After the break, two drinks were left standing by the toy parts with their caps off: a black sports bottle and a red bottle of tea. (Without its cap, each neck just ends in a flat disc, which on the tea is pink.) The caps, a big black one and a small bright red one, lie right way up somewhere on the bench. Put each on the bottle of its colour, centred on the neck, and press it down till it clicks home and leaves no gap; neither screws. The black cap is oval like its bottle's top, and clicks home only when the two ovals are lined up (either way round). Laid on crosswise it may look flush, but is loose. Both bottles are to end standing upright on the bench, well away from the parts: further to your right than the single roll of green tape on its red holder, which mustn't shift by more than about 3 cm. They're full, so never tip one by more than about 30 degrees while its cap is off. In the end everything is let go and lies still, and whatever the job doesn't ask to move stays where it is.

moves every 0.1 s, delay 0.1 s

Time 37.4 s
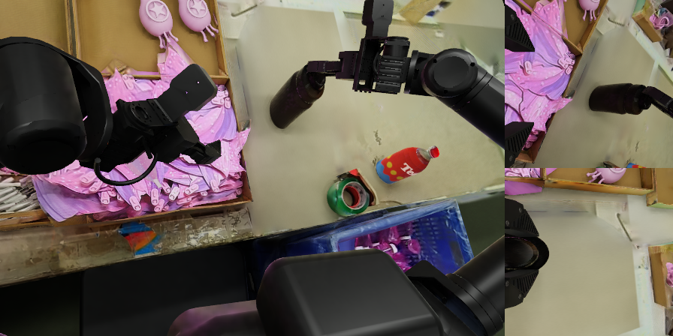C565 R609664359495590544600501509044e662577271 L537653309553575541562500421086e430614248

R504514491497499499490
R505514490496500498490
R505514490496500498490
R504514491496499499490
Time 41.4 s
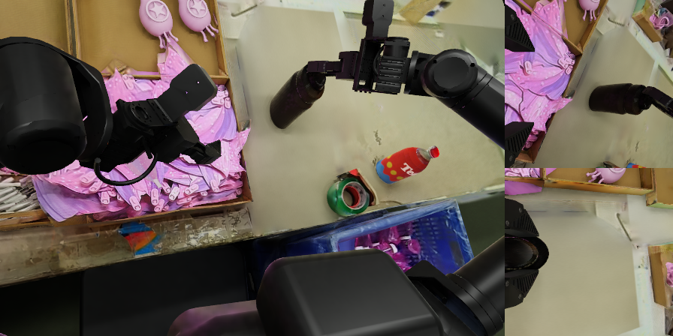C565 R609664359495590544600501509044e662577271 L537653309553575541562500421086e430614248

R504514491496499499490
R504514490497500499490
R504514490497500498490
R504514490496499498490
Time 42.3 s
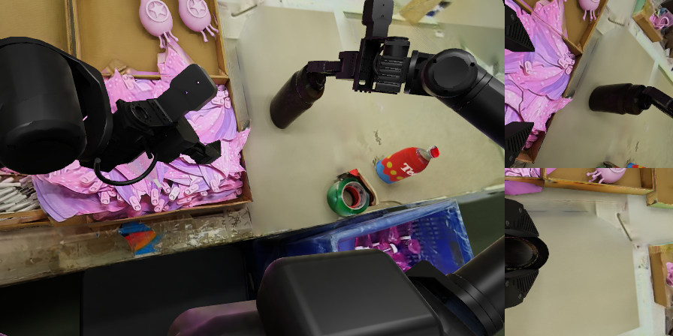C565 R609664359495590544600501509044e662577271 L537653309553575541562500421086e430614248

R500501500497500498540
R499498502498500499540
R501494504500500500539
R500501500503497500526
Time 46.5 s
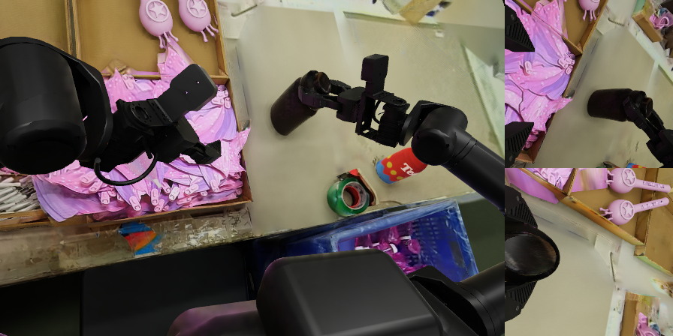C565 R614675355468574559589502546065e680596251 L537653309553575541562500421086e430614248

R562477522506506501460
R571481522506507500490
R572482522505507500490
R572480522505507501490
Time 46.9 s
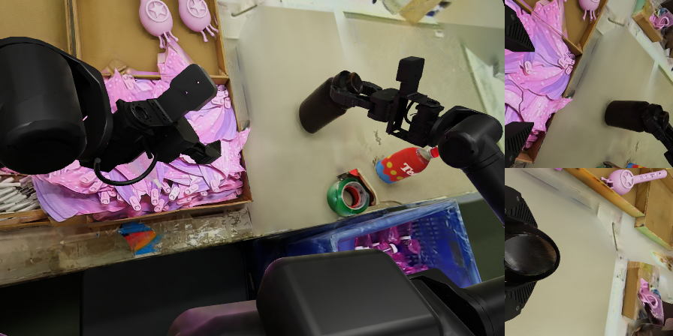C565 R640674358471574561591502541064e684602242 L537653309553575541562500421086e430614248

R574479522506507500490
R575480521505507500490
R574481520505506500490
R575480520505506499490
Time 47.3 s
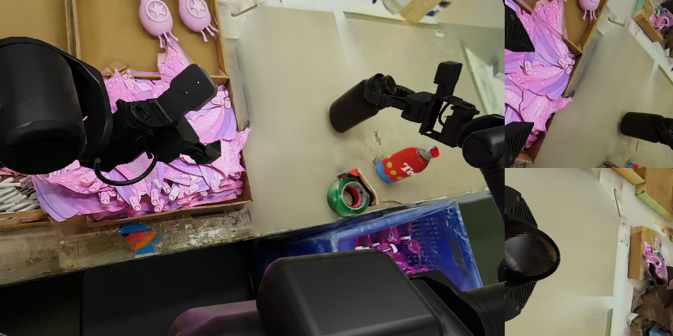C565 R664673361474574563594503535064e685605239 L537653309553575541562500421086e430614248

R575481519505507499490
R567485517504506498490
R560490515503505498490
R541502512503503498490
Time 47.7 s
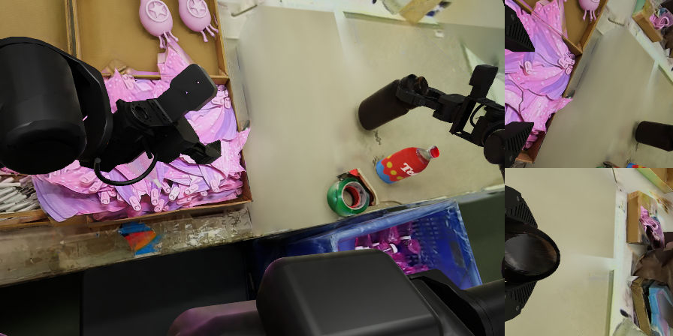C565 R691671365479572565596503528064e684602242 L537653309553575541562500421086e430614248

R527513510503502497490
R512516506
R508511506502500498490
R505503505502500499529
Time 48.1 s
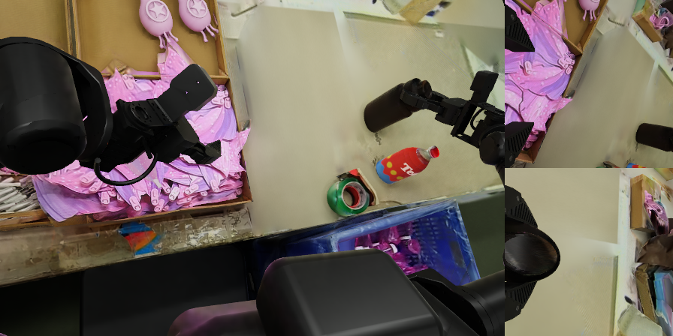C565 R699677368480571567596502527065e682600247 L537653309553575541562500421086e430614248

R506503500501501498529
R505501500500501498525
R503495503501500499512
R503493505
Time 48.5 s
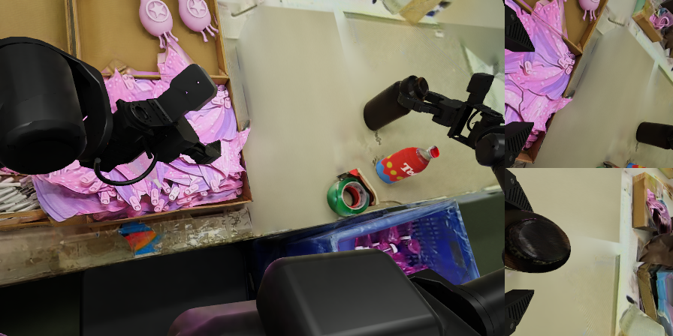C565 R699680367481572567596501527091e682600248 L537653309553575541562500421086e430614248

R505494504
R502495503
R502497502
R501497502
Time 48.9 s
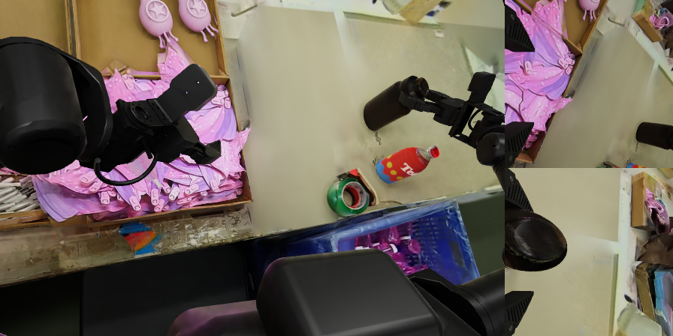C565 R700679368481571568596500526093e682600248 L537653309553575541562500421086e430614248

hold
hold
hold
R501491494
R503482488
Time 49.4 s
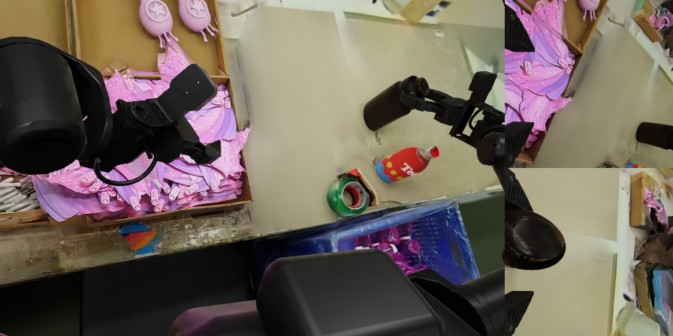C565 R700678368482571567596500527093e682601247 L537653309553575541562500421086e430614248

R505469483
R505460479
R504454479503501502500
R503453479504500502500
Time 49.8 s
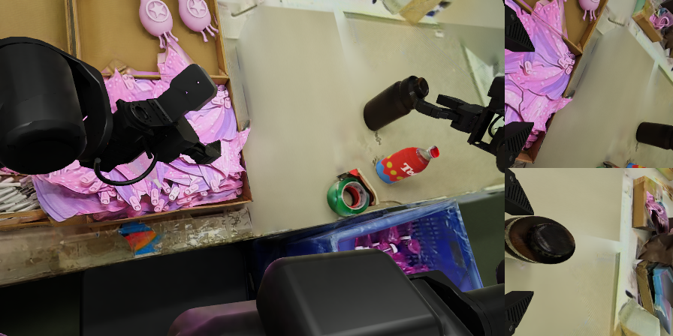C565 R704665357482573566597500526093e685607235 L537653309553575541562500421086e430614248

R503463483503500501500
R503473487
R500486494
R500496499
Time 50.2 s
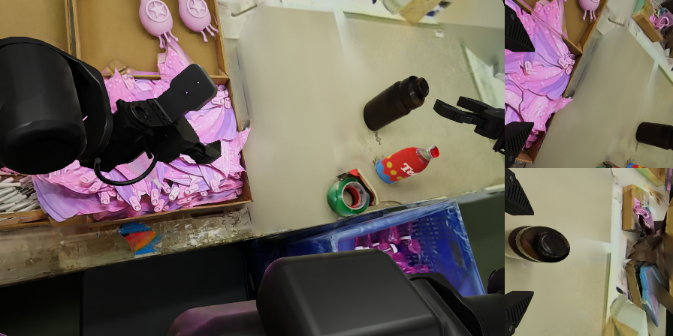C565 R705654352482571568597500526093e686612230 L537653309553575541562500421086e430614248

R500502499
R500502499
R500502499
R500502499
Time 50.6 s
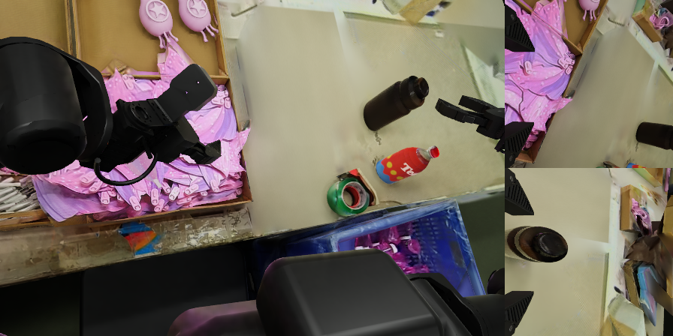C565 R705654352482571568597500526093e686612229 L537653309553575541562500421086e430614248

hold
hold
hold
hold
